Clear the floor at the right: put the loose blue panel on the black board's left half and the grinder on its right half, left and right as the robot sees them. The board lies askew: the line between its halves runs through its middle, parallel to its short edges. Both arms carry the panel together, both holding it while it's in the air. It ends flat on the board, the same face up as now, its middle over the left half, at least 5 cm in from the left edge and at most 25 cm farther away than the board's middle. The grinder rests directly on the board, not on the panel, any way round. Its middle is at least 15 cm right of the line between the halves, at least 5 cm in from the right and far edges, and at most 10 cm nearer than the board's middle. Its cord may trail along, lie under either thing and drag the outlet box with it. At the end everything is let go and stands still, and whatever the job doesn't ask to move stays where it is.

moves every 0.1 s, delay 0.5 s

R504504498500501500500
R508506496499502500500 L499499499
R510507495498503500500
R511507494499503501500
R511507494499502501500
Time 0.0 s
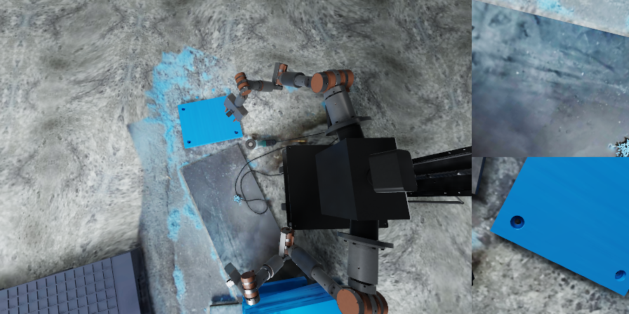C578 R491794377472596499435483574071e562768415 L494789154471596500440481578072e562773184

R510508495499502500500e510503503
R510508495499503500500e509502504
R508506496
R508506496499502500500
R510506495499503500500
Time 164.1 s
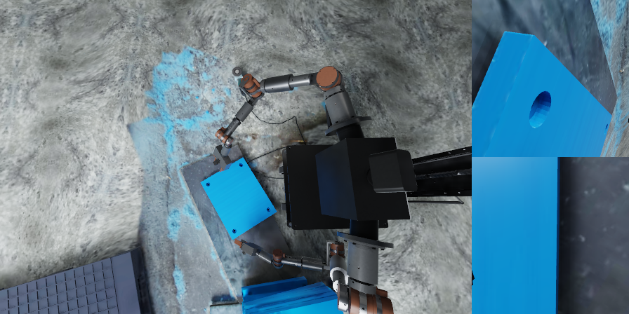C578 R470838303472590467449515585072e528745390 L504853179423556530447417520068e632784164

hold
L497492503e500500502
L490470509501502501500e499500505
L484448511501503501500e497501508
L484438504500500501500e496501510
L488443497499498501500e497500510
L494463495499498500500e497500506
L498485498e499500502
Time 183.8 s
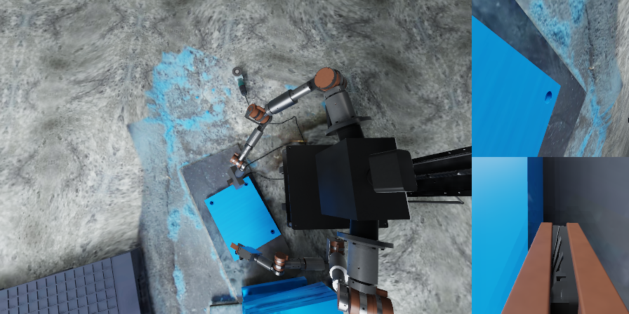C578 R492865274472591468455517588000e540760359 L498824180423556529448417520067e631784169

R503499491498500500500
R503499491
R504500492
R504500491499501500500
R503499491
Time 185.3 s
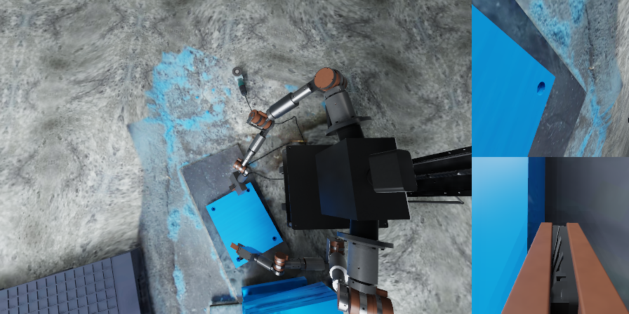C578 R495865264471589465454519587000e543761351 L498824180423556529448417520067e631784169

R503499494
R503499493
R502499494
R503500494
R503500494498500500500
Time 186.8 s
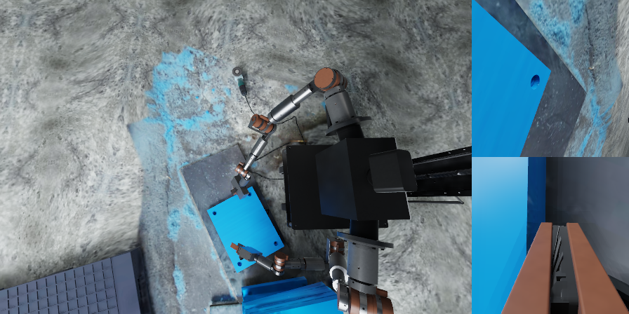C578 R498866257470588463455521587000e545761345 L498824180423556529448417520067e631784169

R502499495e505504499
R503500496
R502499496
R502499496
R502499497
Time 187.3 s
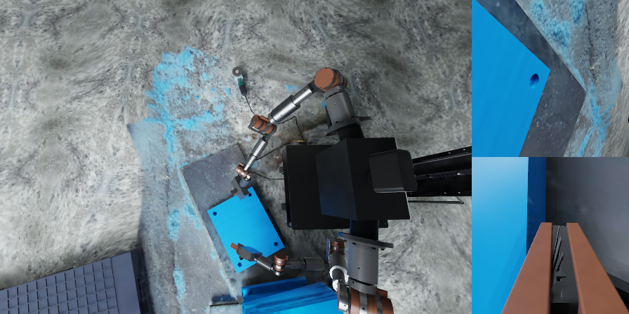C578 R498866256469588463454521587000e546761344 L498824180423556529448417520067e631784169

R501499498
R501500498
R501500498
R501499498
R501499498
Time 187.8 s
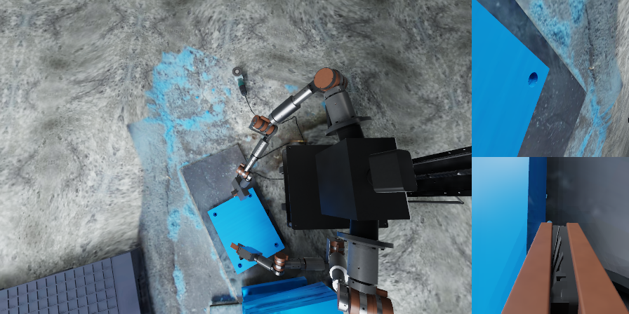C578 R499866255469587462455521587000e547761344 L498824180423556529448417520067e631784169

R501499498
R501499498
R501499498
hold
hold
hold
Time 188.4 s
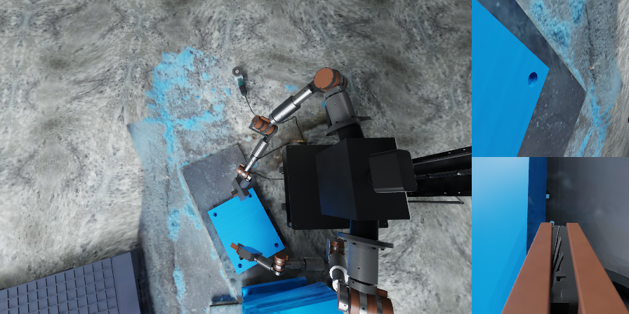C578 R499866254469587462455521586000e547761343 L498824180423556529448417520067e631784169

hold
hold
hold
hold
hold
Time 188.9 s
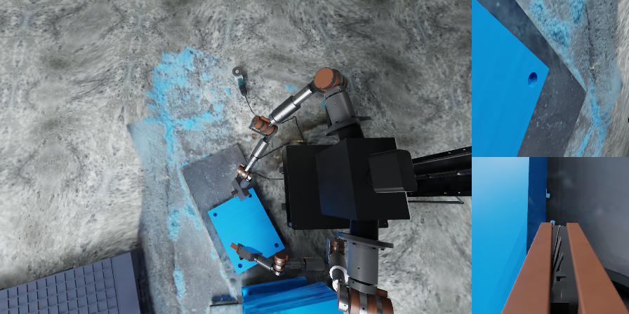C578 R499866254469587462455521586000e547761344 L498824180423556529448417520067e631784169

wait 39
R499500505
R497500510
R497500506
R498498507
R497496512
R496497511
R497493507
R498489504
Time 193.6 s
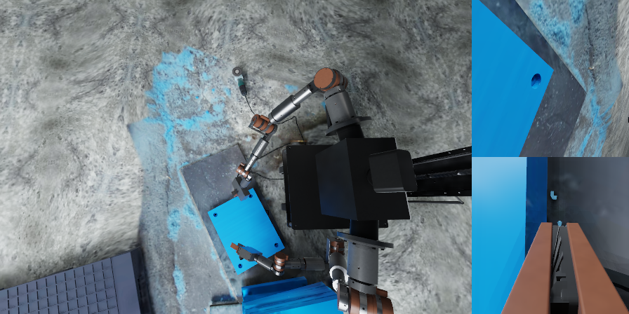C578 R499864254470587460455523586000e547762346 L498824180423556529448417520067e631784169

R498487504
R498487504
R498487504
R498487504
R498492503
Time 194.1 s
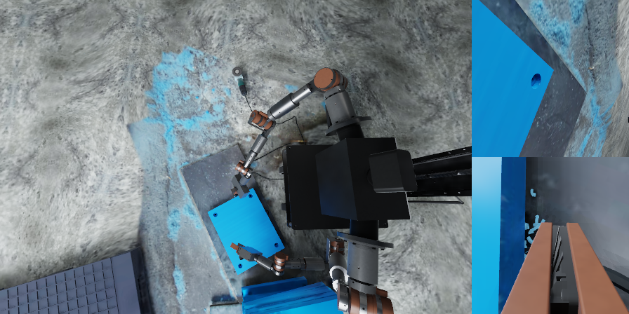C578 R498861258470587460455524586000e544762353 L498824180423556529448417520067e631784169

R498493504500500500540
R498490506500500500540
R497488507500500500540
R497487506500500500532
R497488506500500500517
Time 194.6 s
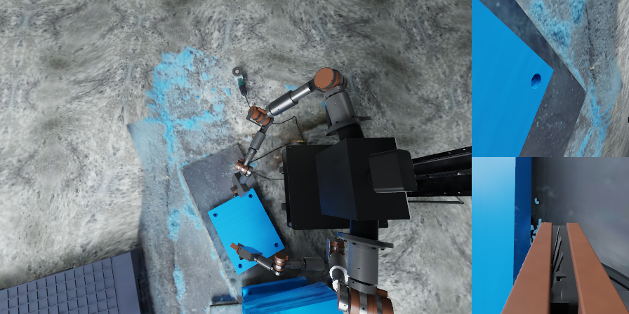C578 R497855260470587460455524586000e541761358 L498824180423556529448417520067e631784169

R497488506
R498488507
R498491505
R497492506
R497490508
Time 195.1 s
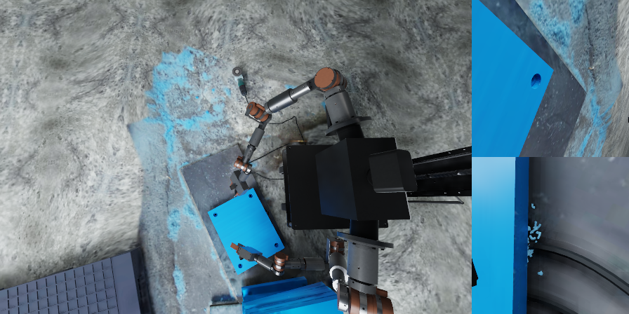C578 R497849263470587460455524586070e539760362 L498824180423556529448417520067e631784169

R496490509
R496490509
R497490509
R496489509
R496489510
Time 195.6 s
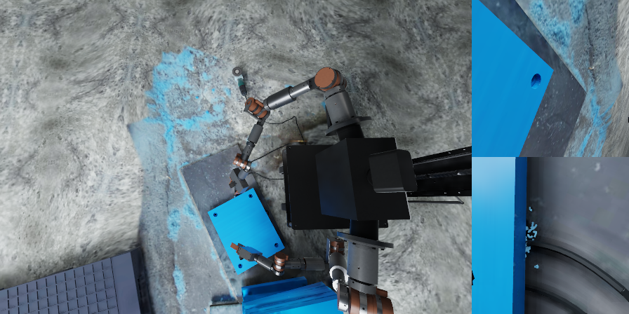C578 R495843266470587460455524586072e536758368 L498824180423556529448417520067e631784169

R496491508
R498496504
hold
hold
hold
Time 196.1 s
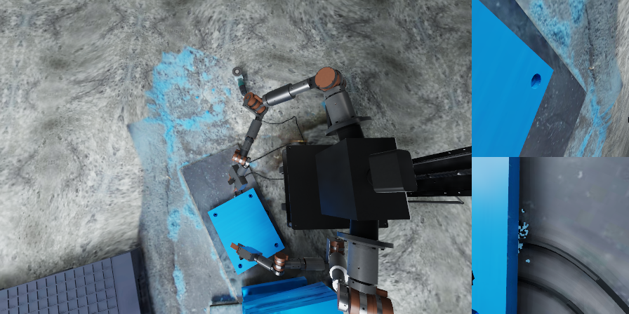C578 R494837271470587460455524586072e534756373 L498824180423556529448417520067e631784169

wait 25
R500501506500501500500
R501501512500503500500
R501501515500504500500
R501501514500503500500
R501501514501503499500
R501501514501503499500
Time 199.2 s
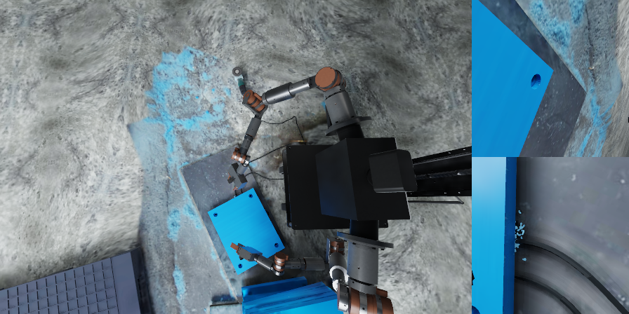C578 R493835273470587460456524586072e533755376 L498824180423556529448417520067e631784169

R501500514500503500500
R501500512
R501501512501503500500
R501501514501504499500
R501501513500503499500
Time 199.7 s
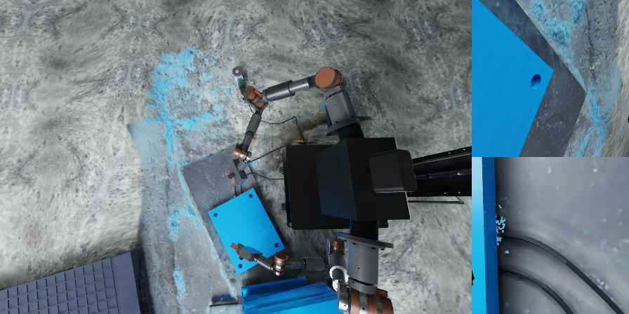C578 R493836280468587463461524589072e534755381 L498824180423556529448417520067e631784169

R500501514500503500500
R501501514500503500500
R501501514501503499500
R501501514501503499500
R500500512500503500500
